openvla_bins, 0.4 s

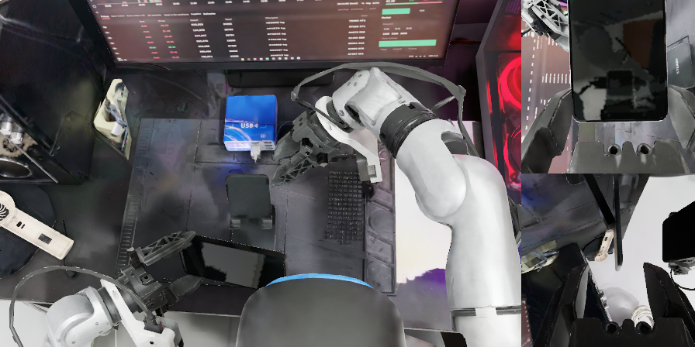R 24 -9 751, -65 53 55, -6 69 -73, 47. L -92 115 735, 81 -43 40, 9 77 63, 78. Camera 856, -11 -38 -92

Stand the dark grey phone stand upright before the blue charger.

139 126 116 128 137 127 200 129 123 130 129 124 124 152
